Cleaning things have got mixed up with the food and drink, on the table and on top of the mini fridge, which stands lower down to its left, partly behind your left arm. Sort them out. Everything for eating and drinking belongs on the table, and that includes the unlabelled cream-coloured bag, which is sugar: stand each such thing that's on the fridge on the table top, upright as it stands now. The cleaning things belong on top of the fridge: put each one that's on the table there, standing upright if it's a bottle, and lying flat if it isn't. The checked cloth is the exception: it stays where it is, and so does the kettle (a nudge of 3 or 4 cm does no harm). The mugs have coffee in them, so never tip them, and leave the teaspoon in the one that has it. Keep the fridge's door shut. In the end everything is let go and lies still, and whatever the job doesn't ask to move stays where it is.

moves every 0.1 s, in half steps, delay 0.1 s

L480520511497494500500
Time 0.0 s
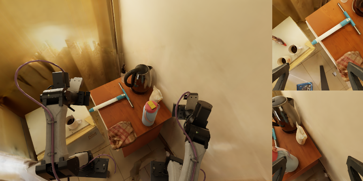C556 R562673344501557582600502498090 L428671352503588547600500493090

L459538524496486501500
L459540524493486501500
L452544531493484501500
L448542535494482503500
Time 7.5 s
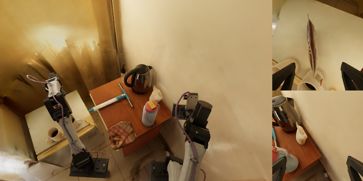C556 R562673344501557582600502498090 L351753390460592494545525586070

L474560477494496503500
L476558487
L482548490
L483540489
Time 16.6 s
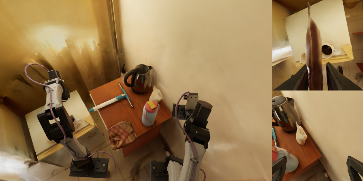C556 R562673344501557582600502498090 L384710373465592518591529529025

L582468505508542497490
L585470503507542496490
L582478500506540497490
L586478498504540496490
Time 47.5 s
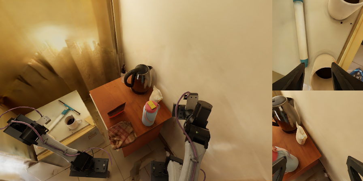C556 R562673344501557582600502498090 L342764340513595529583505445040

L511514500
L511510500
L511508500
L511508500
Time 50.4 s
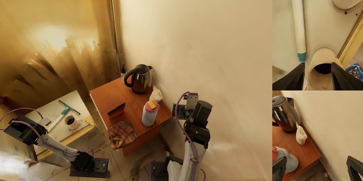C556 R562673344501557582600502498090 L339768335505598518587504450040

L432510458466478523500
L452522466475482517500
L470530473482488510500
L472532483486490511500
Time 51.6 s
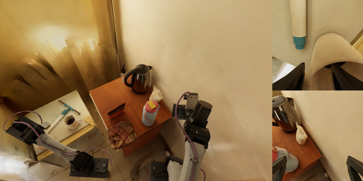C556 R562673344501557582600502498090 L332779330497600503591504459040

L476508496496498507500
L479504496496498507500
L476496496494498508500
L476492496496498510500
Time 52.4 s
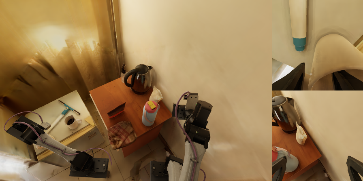C556 R562673344501557582600502498090 L332781330497600503591504458040

L480490494496498507500
L480492494496498507500
L480490494496498507500
L482492496496498507500
L482492496496498507500
L482492496496498507500
L483492497497498506500
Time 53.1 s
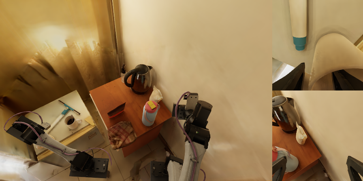C556 R562673344501557582600502498090 L332781330496600502591504458040

L483492497497498506500
L483492497497498506500
L483492497497498506500
L483492497497498506500
L484492496497498506500
L484492496497498506500
L486492497497498506500
L484492496497498506500
L486492497497498506500
L484492496497498506500
L486492497497498506500
L486492497497498506460
L484492496497498506460
L484492496497498506483
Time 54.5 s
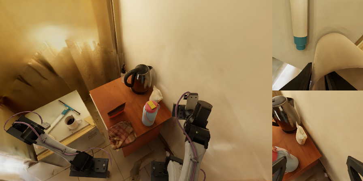C556 R562673344501557582600502498090 L331781330495600503591506459009

L491494492494498503492
L491494492494498503492
L491494492494498503492
L484466496497498506492
L477440497497498508492
L477408497499498510492
L476376499499498510492
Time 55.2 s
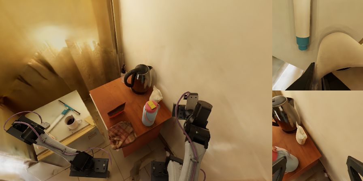C556 R562673344501557582600502498090 L331781330496600503591505459009

L475362500500498511492
L470358501500498514492
L472386500500498514492
L479416499499498510492
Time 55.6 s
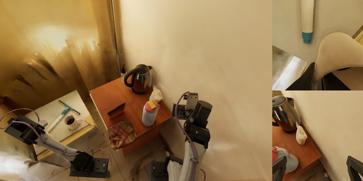C556 R562673344501557582600502498090 L330769331494600504591507459009

L482438496497498508492
L482444496497498508492
L476442499499498510492
L475442500500498511492
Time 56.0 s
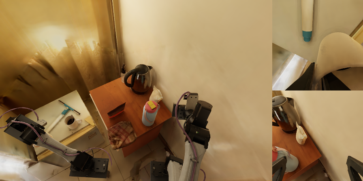C556 R562673344501557582600502498090 L331768330496600503591505459009

L473442501500498511492
L473442501500498511492
L473442501500498511492
L473442501501498513492
L472442503500498514492
L472442503500498514492
L472442503500498514492
L472442503501498513492
L472442503501498513492
L472444503501498513492
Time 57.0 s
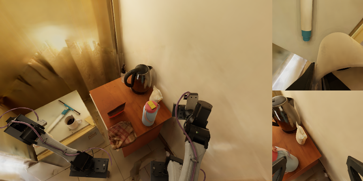C556 R562673344501557582600502498090 L331768330496600502591505459009

L475444503501498513492
L475446503501498513492
L475446503501498513492
L475446503500498511492
L475448503501498510492
L476448504501498510492
L476448504503498511492
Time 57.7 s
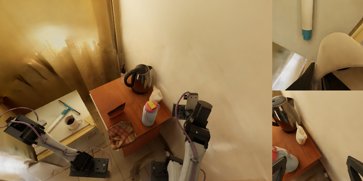C556 R562673344501557582600502498090 L331768330496600502591505459009

L475448506503498511492
L475448506503498511492
L499424513503498511492
L520400520503498511492
L544388530503498511492
L552390538503498511492
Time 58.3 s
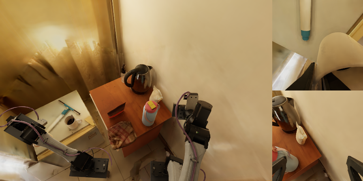C556 R562673344501557582600502498090 L335761331495600502591506458009

L557406537503496508492
L544432521500496506492
L547440515499494504492
L551440517500494506492
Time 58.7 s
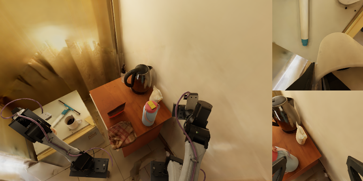C556 R562673344501557582600502498090 L344753338493600503590507457009

L561432524500494506492
L545434525501494507492
L544434527504494507492
L548440525503492506492
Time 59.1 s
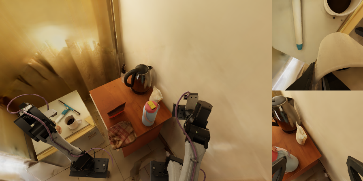C556 R562673344501557582600502498090 L354747342493600503590507457009

L562440525501492504492
L550446524501494504492
L551446525503494506492
L554446523501492504492
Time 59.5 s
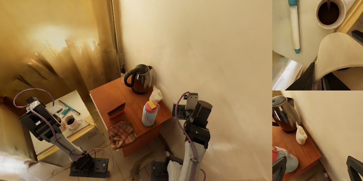C556 R562673344501557582600502498090 L364743347494600503590507457009

L564446524501492504492
L554450523501494504492
L555450524501494504492
L555452524501492504492
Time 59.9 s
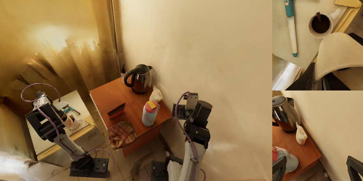C556 R562673344501557582600502498090 L374738352494600503590507457009

L564450527500492503492
L552454521501492504492
L554452520501492504492
L554450523501490504492
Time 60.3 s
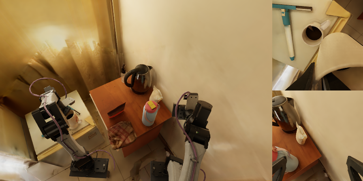C556 R562673344501557582600502498090 L385735357494600502590506457009

L561448530501490504492
L551450528503492503492
L548446534507492504492
L548444537507490504492
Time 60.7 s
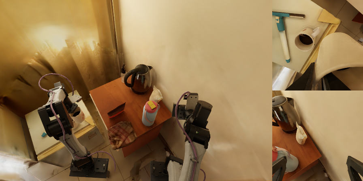C556 R562673344501557582600502498090 L396733362495600499590504457009

L558440541507492504492
L550444535507494504492
L551448534507492504492
L554452531504490504492
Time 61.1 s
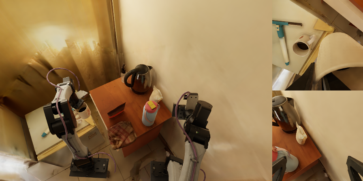C556 R562673344501557582600502498090 L406730367494600500590505457009

L562450537503492503492
L551458534503494503492
L552468532501492501492
L554478528499490501492
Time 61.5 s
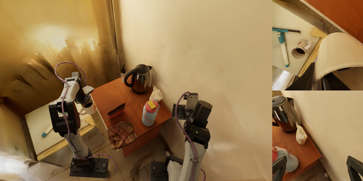C556 R562673344501557582600502498090 L416724373494600503590507457009

L564480532496492501492
L554480528499494501492
L555478530500492503492
L555478530500492503492
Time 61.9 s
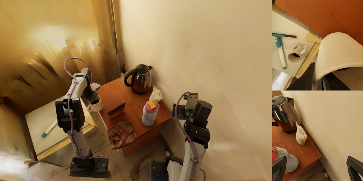C556 R562673344501557582600502498090 L427723378494600501590506458009

L564478535499492501492
L552480530500494503492
L555482527500492503492
L558484524499492501492
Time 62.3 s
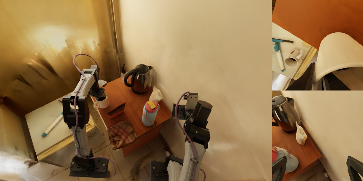C556 R562673344501557582600502498090 L437722384494600501591506458009

L568484531499492501492
L555486527501494501492
L554498523501494501492
L545506517499492501492
